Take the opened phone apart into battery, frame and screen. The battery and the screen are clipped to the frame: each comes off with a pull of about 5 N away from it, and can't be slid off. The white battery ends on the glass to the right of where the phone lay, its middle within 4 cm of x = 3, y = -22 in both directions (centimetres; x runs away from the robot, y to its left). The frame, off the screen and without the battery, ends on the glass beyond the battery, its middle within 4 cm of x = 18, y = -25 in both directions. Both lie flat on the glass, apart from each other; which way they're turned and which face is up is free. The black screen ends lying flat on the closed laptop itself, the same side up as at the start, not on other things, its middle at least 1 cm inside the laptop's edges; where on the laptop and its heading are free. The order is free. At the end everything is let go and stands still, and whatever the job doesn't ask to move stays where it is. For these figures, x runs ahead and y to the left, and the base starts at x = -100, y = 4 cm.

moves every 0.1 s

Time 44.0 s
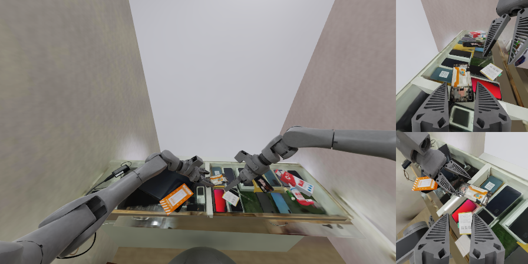C530 R544643351453588508567529568069e627542283 L522657375571568518524500403084e413580291 E500530

L498504501
L498503501
L498502501
L499502501
L499502501
L499502501
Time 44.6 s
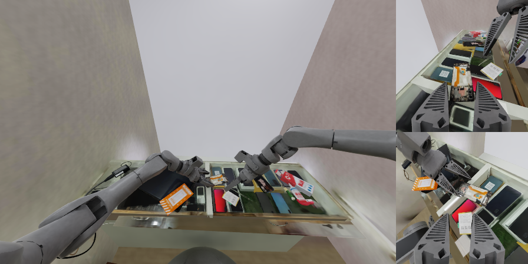C530 R544643351453588508567529568069e627542283 L522657375571568518524501403084e413580291 E500530

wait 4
L500501500
L499502500
L499503500
L499503500
L500503500
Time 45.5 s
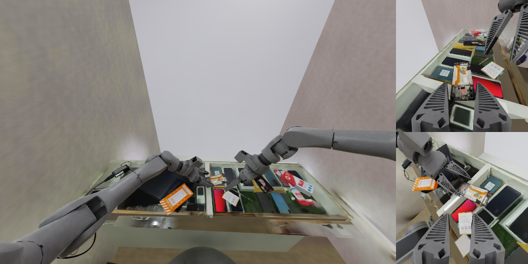C530 R544643351453588508567529568069e627542283 L522658376571568518524501403084e413580291 E500530

L500503500
L500503500
L500503500
L500503500
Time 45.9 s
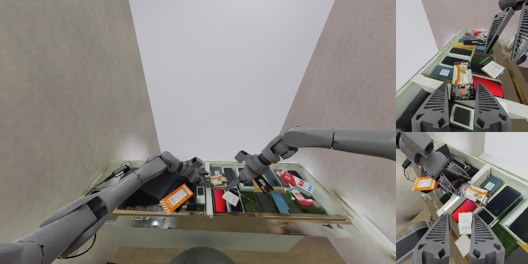C530 R544643351453588508567529568069e627542283 L522660376571568518524501403084e414581291 E500530

L500503500501500500500
L500503500
L500503498
L500503499
